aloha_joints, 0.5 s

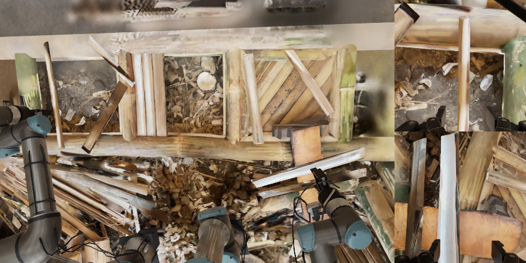R joints 3 -90 122 -117 -70 -4, 248 -605 295, 34 11 -94, 93 10 35, 72. L joints 100 -46 67 -111 -90 18, 722 477 236, 0 -1 -100, 13 99 -1, 59. Camera 586 -403 1446, -7 17 -98, -21 -97 -15
[1.746, -0.810, 1.170, -1.930, -1.576, 0.312, 0.67, 0.059, -1.572, 2.127, -2.036, -1.223, -0.069, 0.82]

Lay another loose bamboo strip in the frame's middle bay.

[1.735, -0.723, 1.080, -1.927, -1.576, 0.300, 0.68, 0.059, -1.572, 2.127, -2.036, -1.223, -0.069, 0.82]
